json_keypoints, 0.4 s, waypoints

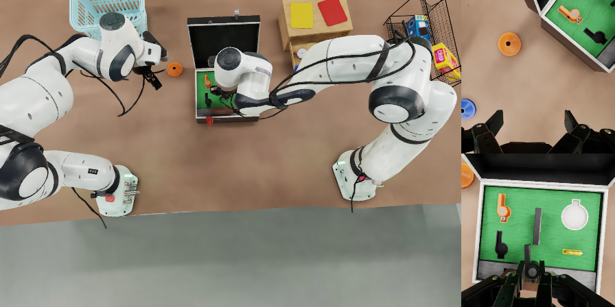R 309 14 158, 12 4 -99, 7 -100 -4, 23. L 362 309 216, 0 0 -100, -79 -61 0, 89. Camera -156 16 1217, 20 0 -98, -6 -100 -1
{"right": {"points": [294.8, 8.4, 277.3, 307.8, 35.2, 159.1, 310.7, -8.0, 157.5]}, "left": {"points": [362.1, 309.9, 336.3, 318.7, 276.0, 216.5, 405.4, 342.7, 216.1]}}

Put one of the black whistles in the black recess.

{"right": {"points": [297.6, 89.2, 262.2, 314.2, 98.7, 143.3, 313.8, 78.2, 143.3]}, "left": {"points": [362.0, 310.0, 336.1, 318.6, 276.1, 216.3, 405.3, 342.8, 215.9]}}
